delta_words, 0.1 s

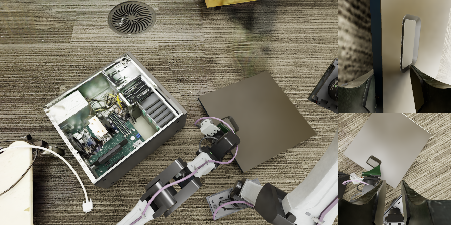R 373 473 247, 34 73 60, 87 0 -49, 25. L 265 922 286, 34 58 74, 59 -75 31, 46. Camera 966, 0 92 39, 100 0 0

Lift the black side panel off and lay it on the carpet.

R right 0 close 1 L right 1 up 4 away 1 tipaway 1 tipright 1 open 1
